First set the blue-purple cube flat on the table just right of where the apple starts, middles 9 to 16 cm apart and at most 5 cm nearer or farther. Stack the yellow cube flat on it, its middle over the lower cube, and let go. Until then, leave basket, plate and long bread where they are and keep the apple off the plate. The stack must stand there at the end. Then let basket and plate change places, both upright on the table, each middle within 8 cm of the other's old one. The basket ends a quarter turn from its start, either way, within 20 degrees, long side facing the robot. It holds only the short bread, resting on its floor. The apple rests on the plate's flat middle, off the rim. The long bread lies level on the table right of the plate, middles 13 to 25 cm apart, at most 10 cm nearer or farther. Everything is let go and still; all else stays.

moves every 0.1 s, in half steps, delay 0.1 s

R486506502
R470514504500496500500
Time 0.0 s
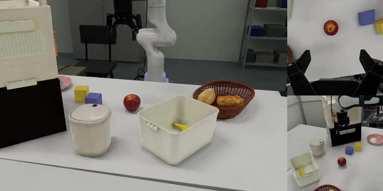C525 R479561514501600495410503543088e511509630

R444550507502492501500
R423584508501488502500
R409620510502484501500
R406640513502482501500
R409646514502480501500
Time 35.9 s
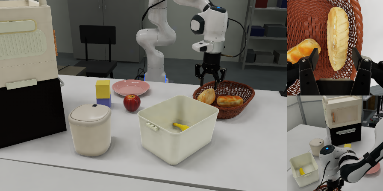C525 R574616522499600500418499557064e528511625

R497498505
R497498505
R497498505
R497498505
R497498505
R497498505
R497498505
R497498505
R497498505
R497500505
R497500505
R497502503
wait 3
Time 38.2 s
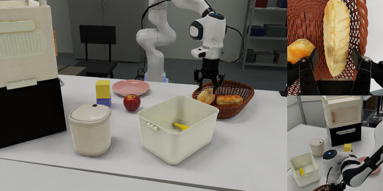C525 R574625525499600501417499556064e529511624

R501530487
R501520487
R500514485
R503512487498502501460
R504508491498502501460
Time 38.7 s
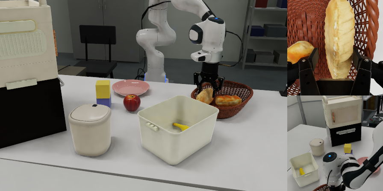C525 R574628524499600500417499556055e529512622

R504504493500502500460
R505500495500502500460
R503498495500502500465
R503500497500500500475
R501498498500500500476
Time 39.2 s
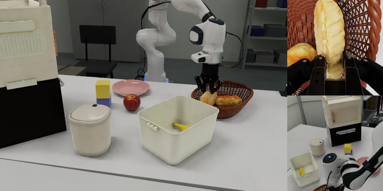C525 R574629524499600500418499557024e529512621

R501498498500500500476
R499498498500500500476
hold
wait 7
R499474502
R499452502
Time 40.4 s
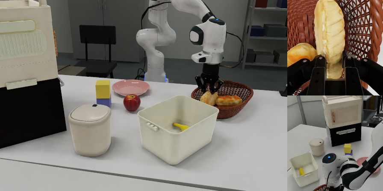C525 R575628523499600500418499557024e529512622

R499408504
R498372507
R492362515
R487366522
R450398538503498495490
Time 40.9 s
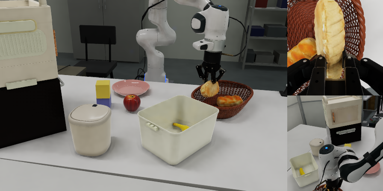C525 R573610521496600498419498558024e528510627

R410428549505496495490
R370462558505496495490
R348486568505496495490
R358526573504496493490
R375558573502496493490
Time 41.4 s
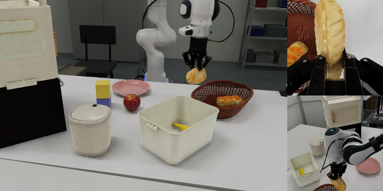C525 R549602527496600501419496558024e524506637

R413590561500496494490
R443612549498496494490
R471612537498496492490
R487606528498496492490
R494586518498496494490
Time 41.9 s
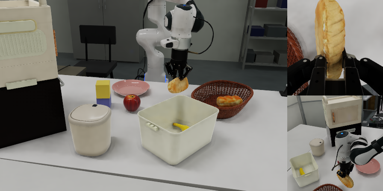C525 R538619534496600501419497558024e523505640

R499572511498496494490
R500554506498496494490
R499542502497496497490
R497526503
R497516503
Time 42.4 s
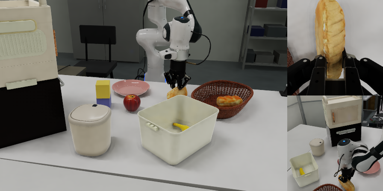C525 R539629534498600501419498558024e522506636

R495508505
R495506505
R495506505
R495506505
R495504505499496498540
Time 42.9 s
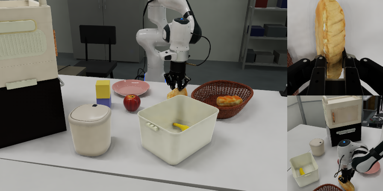C525 R538630534498600500418498558024e522506636

R497502505499498498540
R499498504499498498540
R503498503499500498537
R505496505499500498525
R505496505499500498512
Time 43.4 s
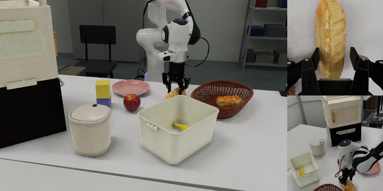C525 R537630534498600500418498557070e522506636

R505496503
R502496501
hold
hold
hold
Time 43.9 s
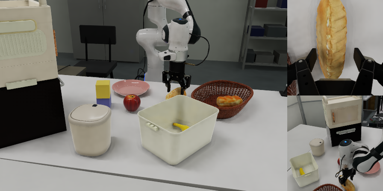C525 R538630535499600500418499557070e522506637

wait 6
R500478500
R500454500
R511418503501488504500
R520388507501476510500
R563390518500456516500
R599404529498442523500
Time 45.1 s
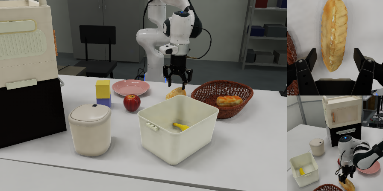C525 R541618535497600498412498548070e523505642

R626436539498432530493
R638460542499428533493
R637478540499426533490
R635486534497426534500
R634490528496426532494
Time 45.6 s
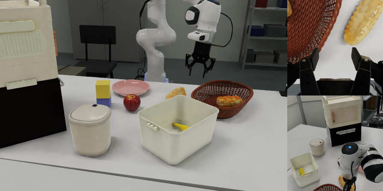C525 R568610545483598491401483505060e528504649

R637494523496426532500
R640496520498426532495
R643498517499426533500
R647500516499428533494
R651502513496428532500
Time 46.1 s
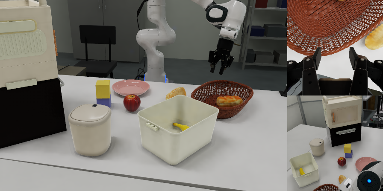C525 R595609554473593476415466459054e533505646

R646506511498432530495
R639510508497438528500
R599524492497454521500
R563538479498468517500
R530532471499484511500
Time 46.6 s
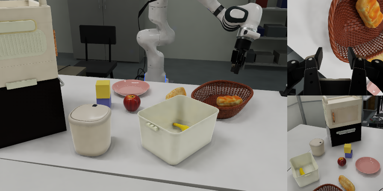C525 R616612559472589464442455433049e539508638

R515520469498492507500
R514506474497496505500
R512496476
R511494478
R509494479
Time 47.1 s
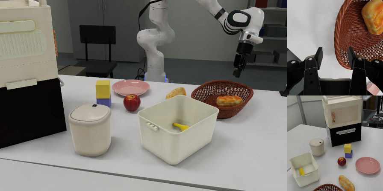C525 R617615557471589464445454430049e541510634

R506498484
R506502490
R503502495
hold
hold
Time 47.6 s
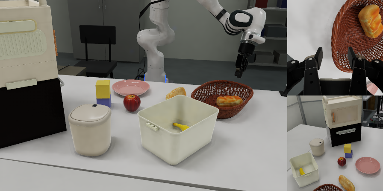C525 R618615555470588463446453430049e542510633

hold
hold
hold
hold
hold
hold
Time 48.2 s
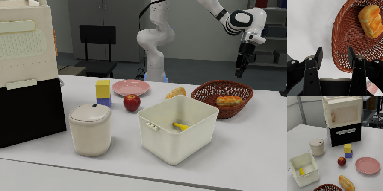C525 R618615555470588463446452431049e542511632

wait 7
R491518496
R485536490
R478556481
R481570474
R489570474
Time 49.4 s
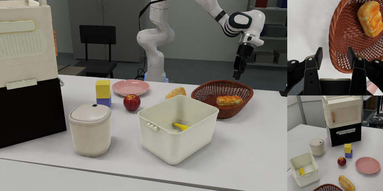C525 R614618553468587462446450432049e542511631

R494566477503498495500
R501556481503498495500
R504546484503498495500
R507532488502498493500
R508524492502500493500
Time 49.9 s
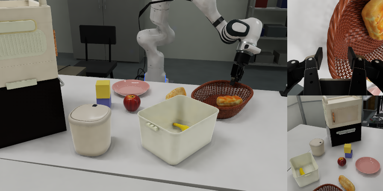C525 R612626551468587462447450431049e543512628

R509518494502500493500
R509516495
R509516495503498495460
R509516495503498495460
R507514496501498498460
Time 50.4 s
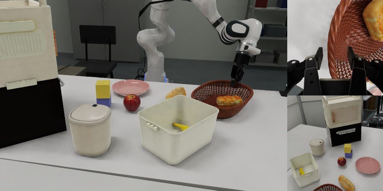C525 R613627550469587462446451431033e543513627

R505510497501498498467
R504506499502500499482
R504502499500500500488
R504502499500500500488
R504502499500500500488
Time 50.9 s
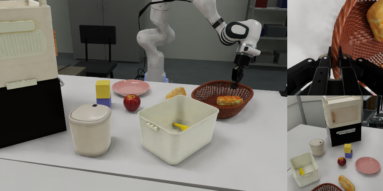C525 R613628550470588462446452431012e543513626

R504502499
R504502499
R504502499
R504502499
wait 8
R504478499
R509454495
R505406495
R495358495
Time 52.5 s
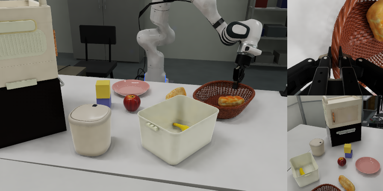C525 R615626549472588462445453431012e542512628

R452332505503502503490
R409320514501504504490
R356352528499516504490
R320388540499526504490
R296434549500538506490
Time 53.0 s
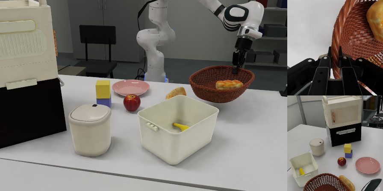C525 R604603547469589466439454436012e537508639

R286464553499544504490
R289480555499546504490
R293488555499550502490
R298490556498552501490
R300490558498554499490
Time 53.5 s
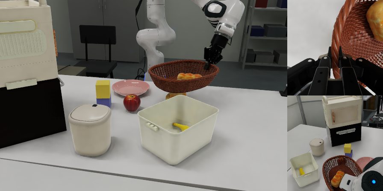C525 R569603552458588477425452455012e529504655

R304490557498554499490
R306490558497554497490
R311490559497554497490
R315492560497554497490
R319494559497554497490
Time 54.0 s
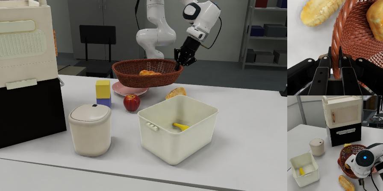C525 R533605557452587492414451482012e525503664

R323494558495554497490
R322496556496554499490
R323496552496552499490
R323496550496552501490
R324496545496552501490
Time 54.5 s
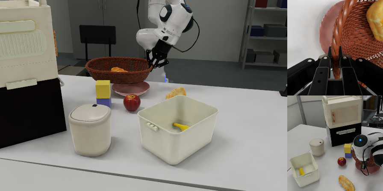C525 R500608563453588509413452513012e523503666

R327498542496550501490
R328502538496548501490
R330506529496536499490
R328506521498528499490
R327504519498516499490
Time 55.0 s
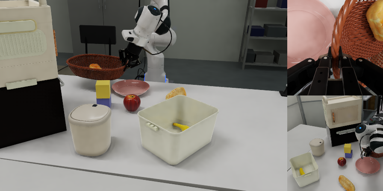C525 R466611571457588521421452538012e520503662

R325504518499506498490
R325506518
R325508518
R337516517
R348522514
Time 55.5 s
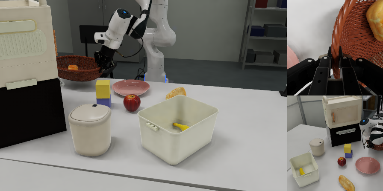C525 R434615576458588522423452542012e513504652

R376534508
R398542505
R432542500
R456538497
R474526495
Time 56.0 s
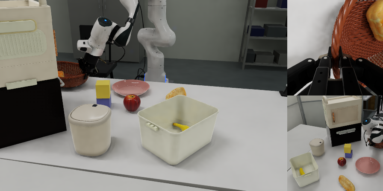C525 R417626578459588523422453541012e505506642

R482514494
R486500495
R490498501
R492498500
R492498502
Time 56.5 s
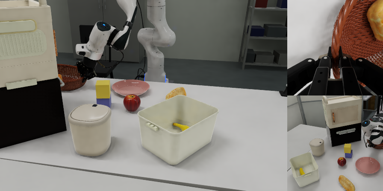C525 R416628577458588523422452540012e503507639

R492498502
R492498502
R494498502498500501532
R497498503498500501532
R501500502500500500532
R504498501500500500521
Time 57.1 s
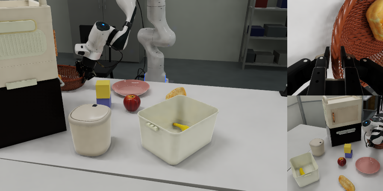C525 R414629577458588522422452540035e503507639

R506494498500500500509
R506492498
R506492498
R504492501
R502492501
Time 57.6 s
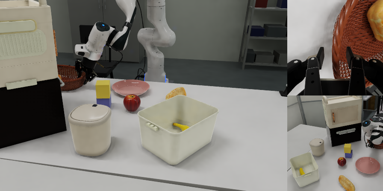C525 R415629577458588522422452540044e503507639

R503492503
R503494503
R503496503
R503500505
R503502505
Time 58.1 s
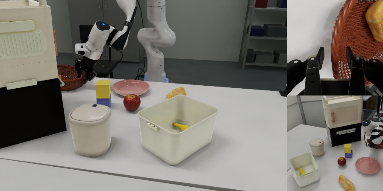C525 R414628577457588521422452540044e503507639

R503502505
R503502503
R503502503
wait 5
R511478493
R520458489
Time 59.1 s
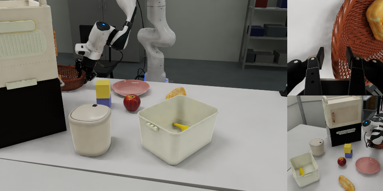C525 R415628577458588522422452540044e504506641

R533430483501498502500
R539410477
R562418475501496502500
R580432474501494504500
R614460471503492505500
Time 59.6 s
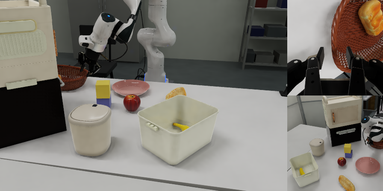C525 R422614574455586522423449538044e509504647

R643482470504492507500
R664500470505490509494
R668506471503490512494
R666508472503490512491
R663508473504490514500
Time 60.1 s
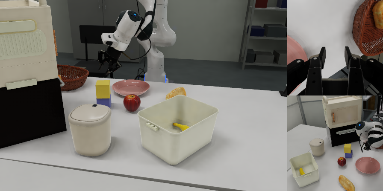C525 R452613568449583522423445532038e516503653

R660510472504490514495
R662512471503490512500
R663514469505492509500
R665516468505492509500
R664520464505494509500
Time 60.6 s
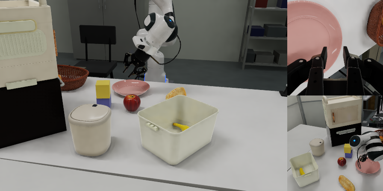C525 R483614563440578519426437525033e521503653

R667526457506494509500
R657532454506494509494
R647536452508496506494
R600548463507500502494
R557558472508502500500
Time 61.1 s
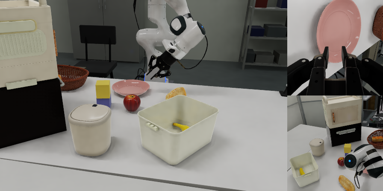C525 R511618559433572515430431519026e525504645

R523548479508504498500
R508534483505504497500
R507520481
R506510482
R506508482
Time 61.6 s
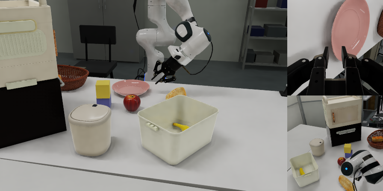C525 R513622558433572517430431518026e525505639

R506510482
R504510484
R503510489
R505508495
R504504499
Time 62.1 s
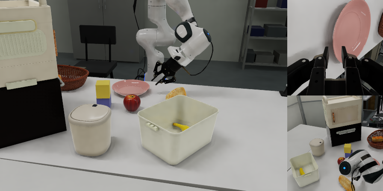C525 R513623556434573518430431519026e525506637

R504500501
R503498503
R501498504
R501498504
R499498504
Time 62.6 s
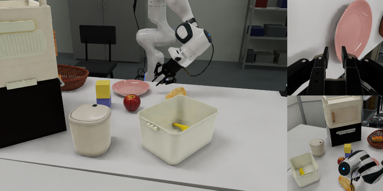C525 R514623556434573518430432519026e525506636

R499498504
R499498504
R499498504
R499498504
R499496504
R499496502
R499496502
R499498502
R499500504
R499500504
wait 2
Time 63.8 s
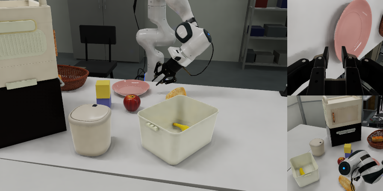C525 R513623556434573518430431519026e525506636

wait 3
R488516503
R475530507
R461546508
R452556507
R452554500
R457548495
